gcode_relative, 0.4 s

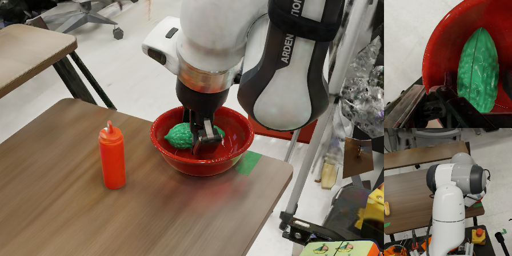R 593 -256 31, 29 -29 -91, -65 64 -41, 57. Camera 200 389 556, 43 -70 -56, -85 -52 0

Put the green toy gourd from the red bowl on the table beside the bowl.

G91 G1 X-0.5 Y-0.5 Z-0.2 A0.0 B0.0 C0.3 S17.8
